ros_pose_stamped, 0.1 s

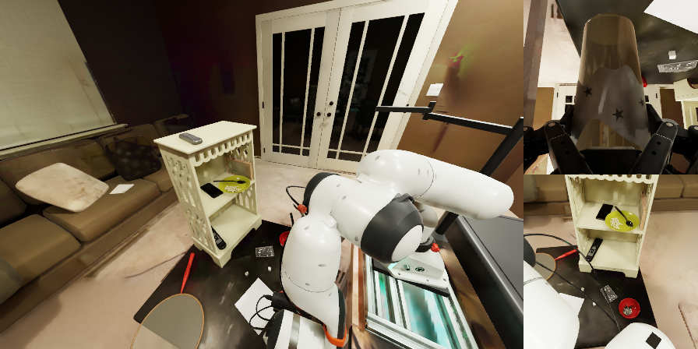R 304 203 156, 12 -86 -50, 99 14 0, 80. Camera 255 553 967, 40 -76 -51, -90 -44 -4
pose: {position: {x: 0.3036, y: 0.2035, z: 0.1563}, orientation: {x: 0.571, y: 0.653, z: -0.326, w: 0.376}}
gripper: {position: 0.0798}

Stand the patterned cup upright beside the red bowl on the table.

pose: {position: {x: 0.3062, y: 0.1849, z: 0.1615}, orientation: {x: 0.565, y: 0.655, z: -0.328, w: 0.381}}
gripper: {position: 0.0796}
